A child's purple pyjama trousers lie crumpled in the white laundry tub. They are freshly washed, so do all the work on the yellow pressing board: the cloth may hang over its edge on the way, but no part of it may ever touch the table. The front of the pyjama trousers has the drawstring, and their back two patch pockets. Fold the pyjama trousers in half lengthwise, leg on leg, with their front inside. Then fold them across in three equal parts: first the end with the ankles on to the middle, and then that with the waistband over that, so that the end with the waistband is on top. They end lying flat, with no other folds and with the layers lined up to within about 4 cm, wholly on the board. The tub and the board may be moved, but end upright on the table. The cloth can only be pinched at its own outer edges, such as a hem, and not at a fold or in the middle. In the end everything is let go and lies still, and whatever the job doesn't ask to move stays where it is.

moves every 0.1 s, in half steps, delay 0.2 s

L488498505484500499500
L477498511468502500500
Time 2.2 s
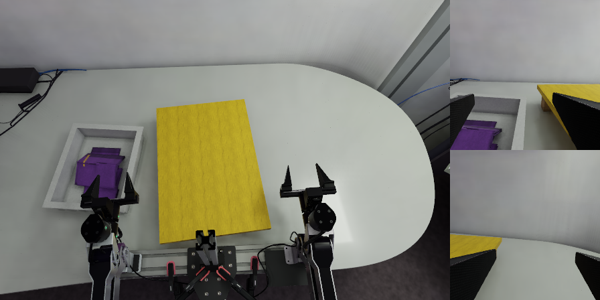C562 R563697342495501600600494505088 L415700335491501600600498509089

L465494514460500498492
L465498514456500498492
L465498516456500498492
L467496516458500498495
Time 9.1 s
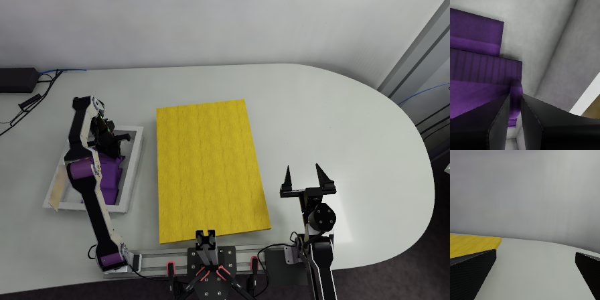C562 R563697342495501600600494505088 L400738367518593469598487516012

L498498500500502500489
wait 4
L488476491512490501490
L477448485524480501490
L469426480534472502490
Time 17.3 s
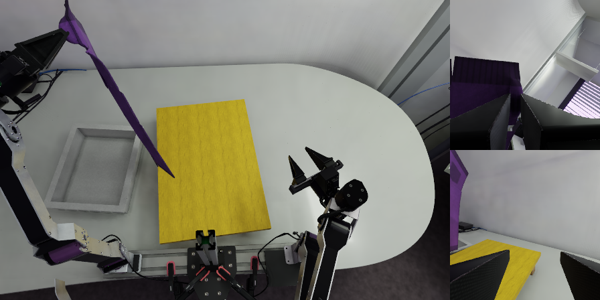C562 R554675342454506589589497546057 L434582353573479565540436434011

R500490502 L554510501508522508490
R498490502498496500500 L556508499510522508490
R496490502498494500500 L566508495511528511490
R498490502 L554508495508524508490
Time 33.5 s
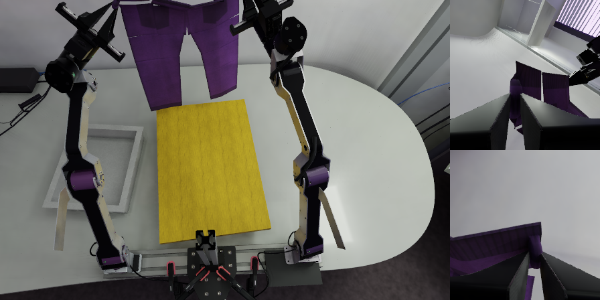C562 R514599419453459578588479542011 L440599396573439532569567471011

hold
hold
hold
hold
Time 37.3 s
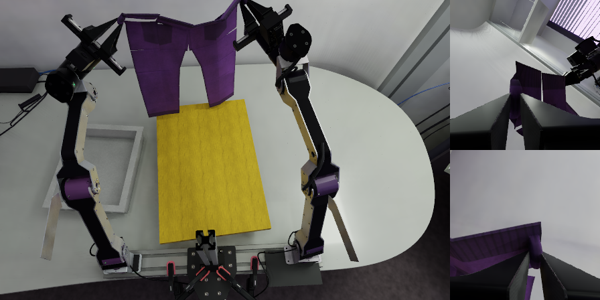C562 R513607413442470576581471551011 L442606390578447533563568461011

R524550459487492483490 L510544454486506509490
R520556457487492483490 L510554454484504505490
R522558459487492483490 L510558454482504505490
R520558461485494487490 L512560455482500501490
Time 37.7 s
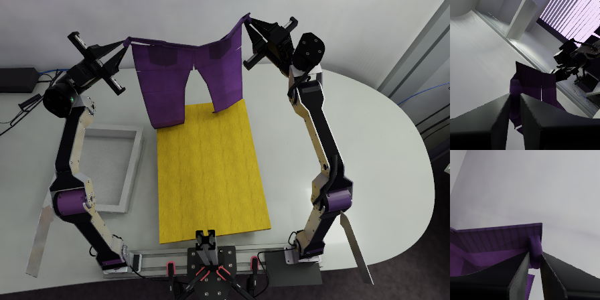C562 R516616404433483572573465559011 L444615381584456533555567450011

R520562461483494489490 L512560457482498499490
R518566459483494487490 L514564455480498497490
R515542475488498491490 L510540468486498497490
R515538471486500495490 L512540467486498493490
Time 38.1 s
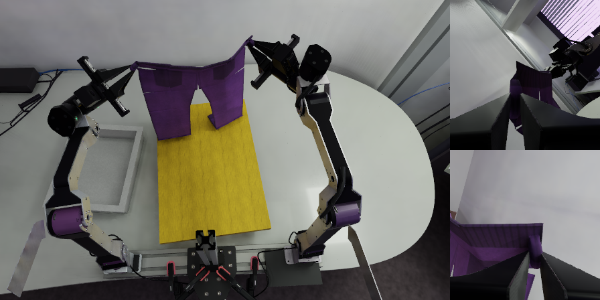C562 R518628396428497569565465567011 L446627374584461539555561442011

R518548463482500495490 L514548461485496489490
R520558453478502493490 L519560449481498489490
R516538469486502495490 L514540465486500493490
R514538467486500495490 L514538465488498493490
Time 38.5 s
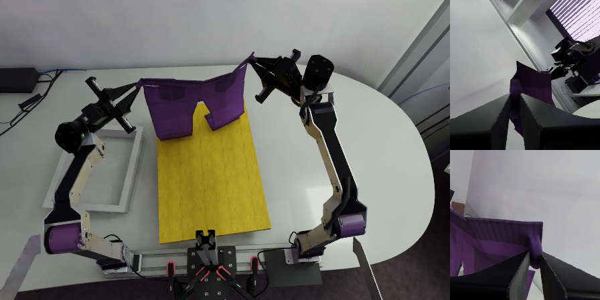C562 R521637390427508568563470571011 L448636368580461545559551438011

R518550463482500493490 L514546461485496489490
R520560453478502493490 L519560449481498489490
R514538469486502497490 L512540465486498493490
R514532465492500498490 L514536461490502498490
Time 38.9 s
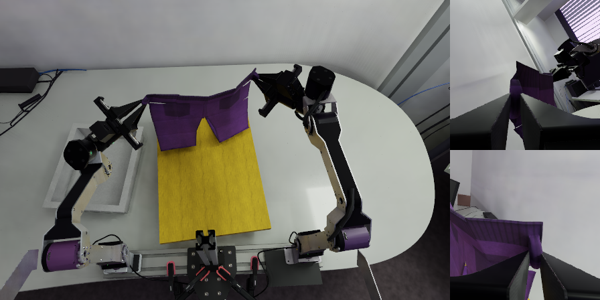C562 R523646384428519567562475574011 L450645361577461551564540434011

R518542455492496496490 L516540451492504500490
R523552441490496496490 L519550439492504502490
R518534463494500498490 L512532459494502502490
R516532461494498498490 L514530459494504500490
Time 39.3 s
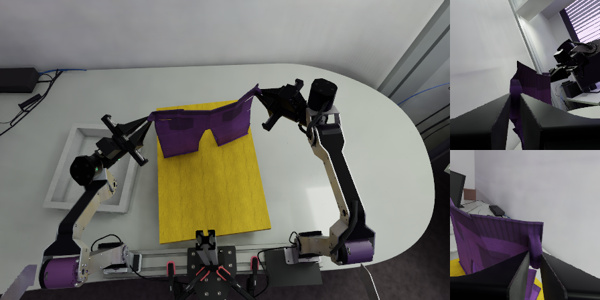C562 R525653376427525564560479577011 L453653353576463553564534431011

R518540451494496496490 L516538451494504502490
R523550439492496496490 L519548439492506502490
R516534461 L512532459494504502490
R516532461496498498490 L514532459496506504490
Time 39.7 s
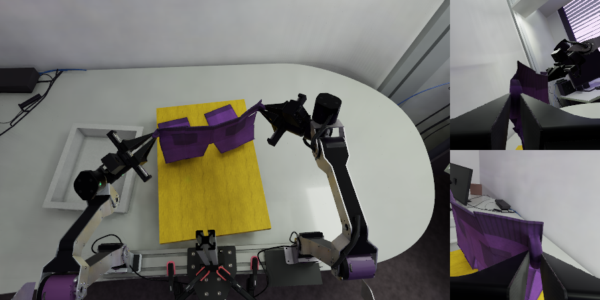C562 R528660368426529561557480579011 L455660345578466553563531429011

R518540451496496498490 L517540449494508504490
R523548441494498498490 L519546437494508504490
R523548439500502500490 L521548433497516512490
R523546437506506504490 L521544433501522518490
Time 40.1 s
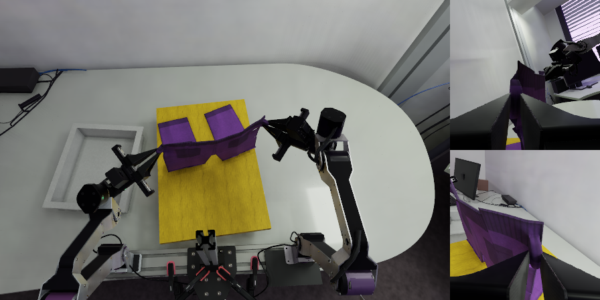C562 R531667359425532558555481582011 L458667337579469552560529426011

R519540443508506504490 L517536445503518518490
R519540443508506504490 L515534445503518518490
R519542441508506504490 L517538439505522518490
R519538447508506504490 L513534447505518516490
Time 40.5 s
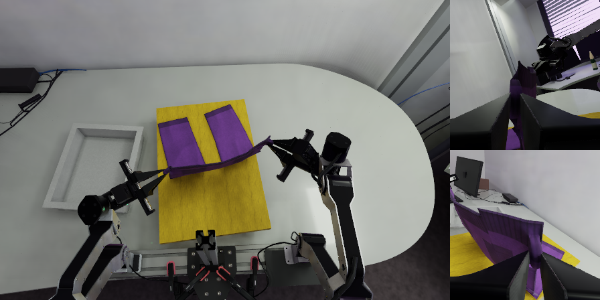C562 R535676348426530560557480580011 L462675325588479542547535419011

R519538447508506504490 L513536447503518516490
R521542443510506502490 L515538441503522518490
R519540447508506502490 L515532445503520516490
R514554467508504498490 L510544462503516514490
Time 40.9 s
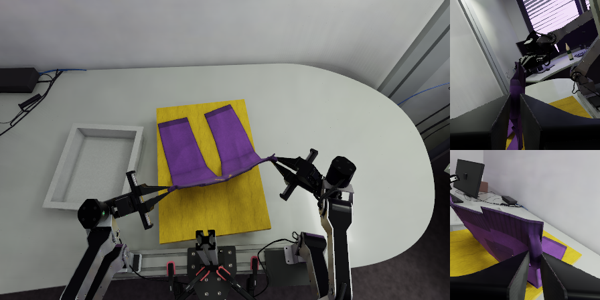C562 R538683337427524563559478577011 L465683315595490529531542414011

R509568480512500495490 L507560472505514514490
R507572486510498495490 L507564482499512512490
R506574492512496491490 L505568488495510514490
R504570498515494487490 L502568494497508514490
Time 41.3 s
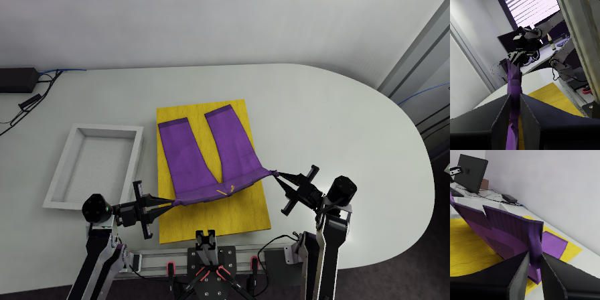C562 R540693331427521565559471575011 L466693308598499520518549415011

R502564500508494490490 L502554498492506510490
R502552500509494488490 L502544500494504510490
R504544500513492485490 L500538498496504510490
R504538500511492487490 L500532500496502510490
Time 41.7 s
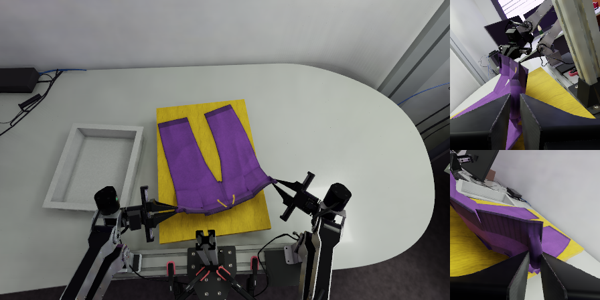C562 R540704330426521564552457574011 L467705307598508516509551415011

R504526500502498494490 L500518502496500506490
R504520500502498496490 L502514500498500504490
R504518500506496492490 L502514498500502506490
R504520500504498492490 L500516498500502506490
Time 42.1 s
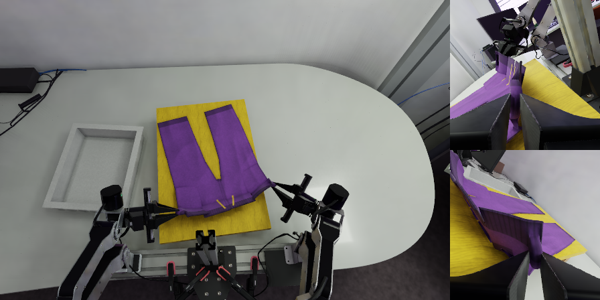C562 R541710330425523562544447573011 L467710307598514514506551414011

R502520500504498494490 L500518500498500506490
R502520500506496494490 L500516500
R502522500504496494490 L502516498500502506490
R502518500 L502512498
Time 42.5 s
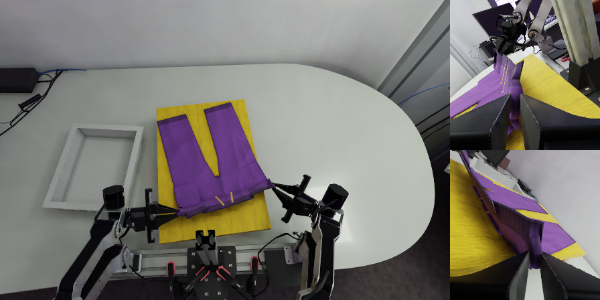C562 R541713330424524561538440570011 L467713307597517514503552415011

R502510500 L500506498
R502504500
hold
hold
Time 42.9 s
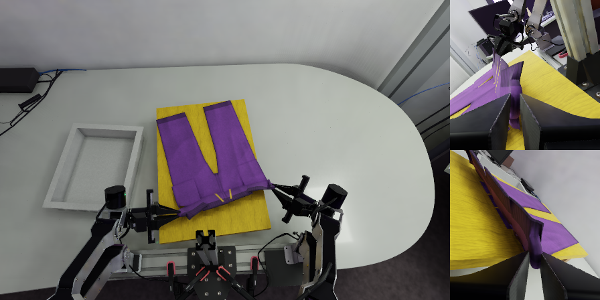C562 R541715331424524560536439570011 L467715307597519514501553415011

hold
hold
hold
hold
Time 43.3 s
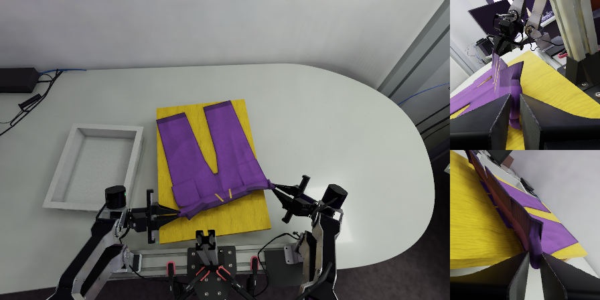C562 R541715331424524560536439570011 L467715307597520513501552415011

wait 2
R500500500500500498514 L500500500500500500517
R500500500500500498514 L500500500500500500517
R500500500500500500512 L500500500500500500513
hold
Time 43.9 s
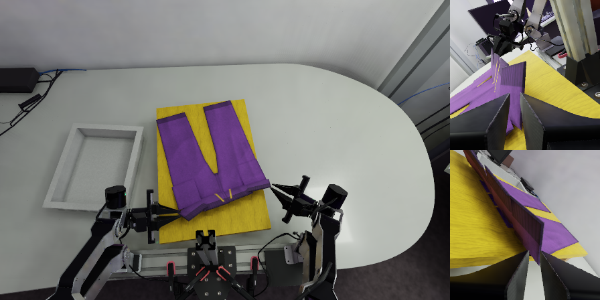C562 R541715331424525560536439570018 L467715307597520513501552414019

hold
hold
hold
R528500509502516500506 L476496499500488510509
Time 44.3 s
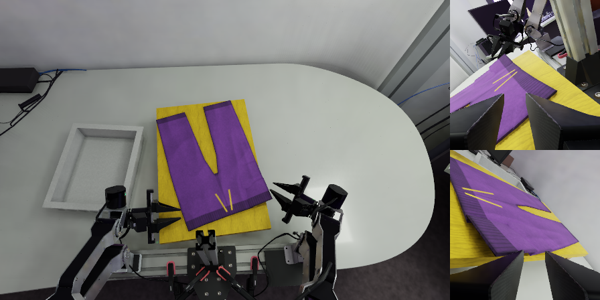C562 R541715331424525560536439570025 L467715307597520513501552414026

R557500521502532500506 L452490496499478520509
R547500516500526500500 L464484500501482516506
R533488516500516500500 L479460517502488510500
R531474522500514500500 L485442529504492508500
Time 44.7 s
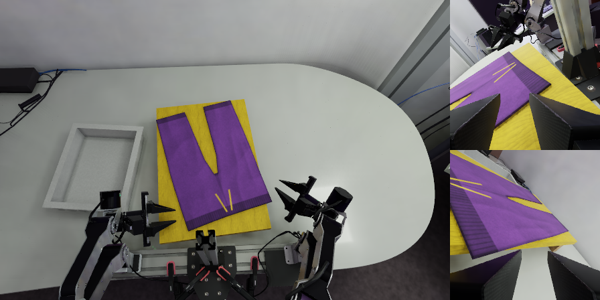C562 R547716333432525569544439565030 L462715306594527520504551414035

R537466528500516500500 L484430537504492506500
R530452532502510498500 L494442538502490504500
R522438535 L502454538498488502500
R518430537 L508458534502490502500
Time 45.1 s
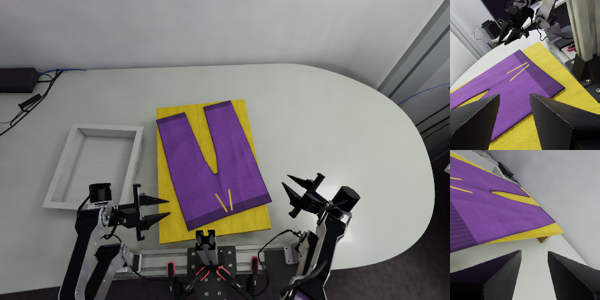C562 R553711337438525575551440562030 L459705311591531526507550414035

R511452525 L505472522504496502500
R515470511484506499500 L519484527496486498500
R524478501468512502500 L534496538484472493500
R530468499466516500500 L548498536490472492500
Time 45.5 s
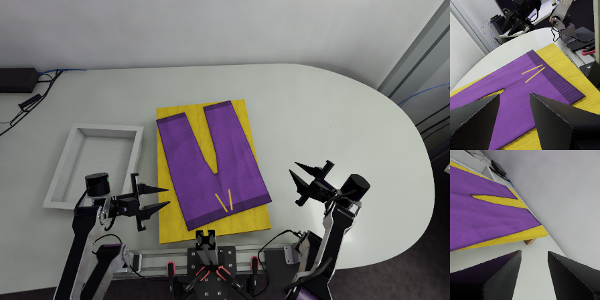C562 R557701342441526577552439560030 L460699318589533532514547413035

R534466502466518500500 L548504534489472489500
R532468500466518500500 L550506537485472489500
R532470500466518500500 L550508537482472491500
R532470500464518502500 L550512539480472491500
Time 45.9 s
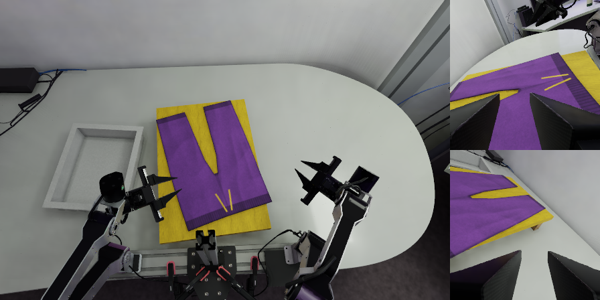C562 R562697341448544574559456568030 L468697327581531549538536415035

R532470502464518502500 L550512541480472491500
R534470502464518500500 L552512541480472491500
R532472500466516500500 L552508543480470491500
R530472499466516502500 L552510543480470491500
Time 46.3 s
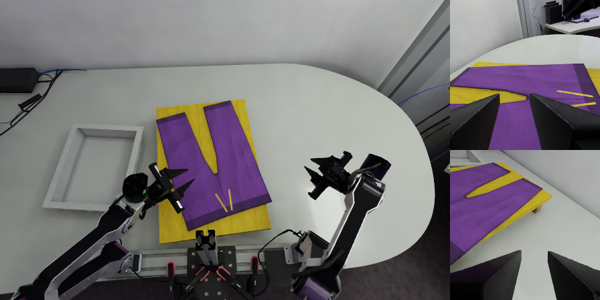C562 R568692341457561566569474568030 L477700335571534562559521422035

R530472499464516502500 L552510543480470491500
R530472501464516500500 L552512543480470491500
R530472501464516500500 L554510545480470491500
R518482503478508501500 L554510545480470491500
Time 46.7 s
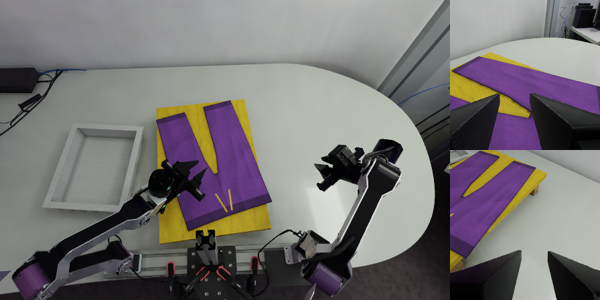C562 R574687339465576554577491563030 L485701344558538572576506436035

R506492506494502502500 L554512545480470491500
L552516545480468493500
L552516545480468493500
L552516545480470491500
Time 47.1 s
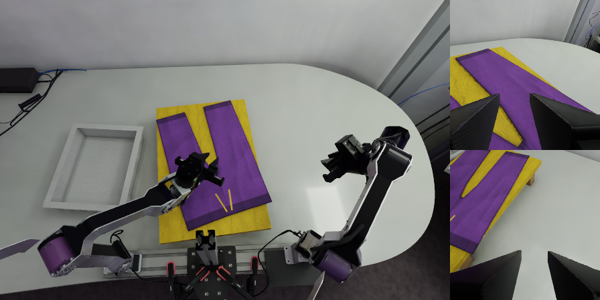C562 R577684340467582547581499559030 L494702353543545578589492455035

L552516545480470491500
L552520545480468491500
L554520545480468491500
L552522545480468491500
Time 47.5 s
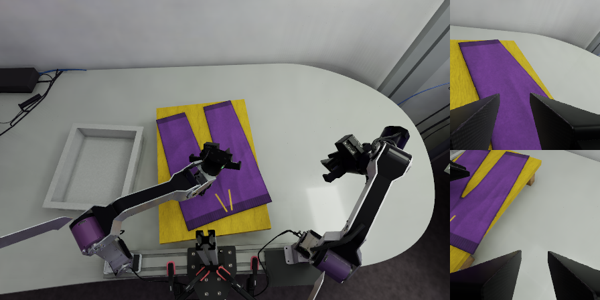C562 R577684340467582547581499559030 L503705362529554579596480479035

L552522547482468491500
L535514530490482496500
L533514524490484498500
L529514523488480493500
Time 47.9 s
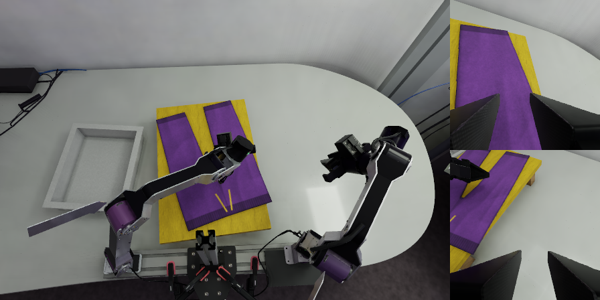C562 R577684340467582547581499559030 L511709370515562577596473503035

L535514528490480494500
L521510517494488498500
L517508515496492498500
L515506513494490496500
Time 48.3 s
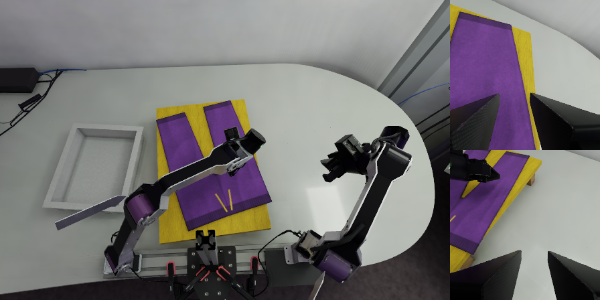C562 R577684340467582547581499559030 L516711374508568573594470517035

L517506515494490496500
L515506513496490498500
L513506513496490498500
L513506511496492498500
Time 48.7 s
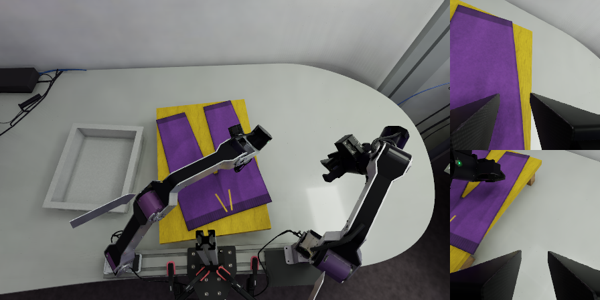C562 R577684340467582547581499559030 L519712376505570571592469524035

L513506513496492496500
L510506508496494498500
L506504506
L502502504
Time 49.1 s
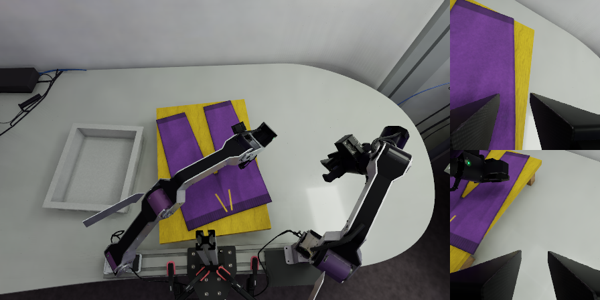C562 R577684340467582547581499559030 L521713378502572569590469530035

hold
hold
hold
hold
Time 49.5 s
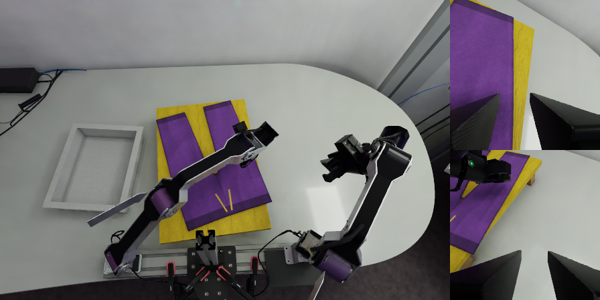C562 R577684340467582547581499559030 L521714379502573569590469530035

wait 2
L500514504
L499526512
L499532516
L499536514
